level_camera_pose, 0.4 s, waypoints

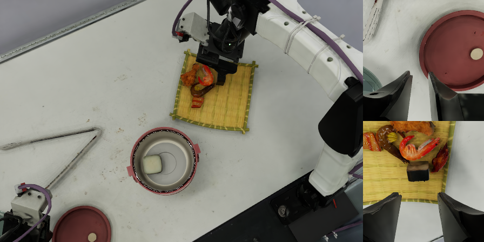R 115 657 344, -26 96 6, 19 -1 98, 49. L -311 699 -74, 13 90 41, 96 -1 -27, 22. Camera 775, 1 96 27, 100 -1 0
R529664336474596506519499598049 L422675232513590541596499473022

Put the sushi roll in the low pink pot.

R529666336474597504518501598048
